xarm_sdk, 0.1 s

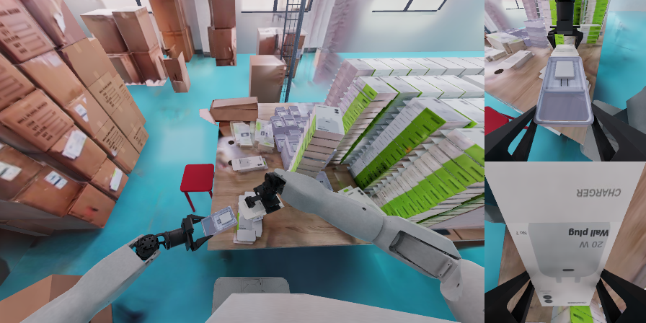R 453 -40 104, -5 12 -99, 91 42 0, 86. L 337 207 140, 40 -83 -39, -90 -43 -1, 76. Base. Head 0 52. Camera 159 62 804, 62 0 -78, 0 -100 0
right.set_servo_cartesian([453.1, -39.9, 103.9, 179.9, -7.4, 114.6])
right.set_gripper_position(808)
left.set_servo_cartesian([336.8, 207.1, 139.7, -178.2, -66.9, -65.9])
left.set_gripper_position(718)
base.move(0.0, 0.0, 0.0)
head.move(0.0, 51.7)

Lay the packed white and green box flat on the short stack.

right.set_servo_cartesian([450.4, -38.3, 100.8, 179.8, -7.6, 114.5])
right.set_gripper_position(706)
left.set_servo_cartesian([339.5, 204.1, 139.7, -177.9, -66.8, -66.2])
left.set_gripper_position(615)
base.move(0.0, -0.1, 0.0)
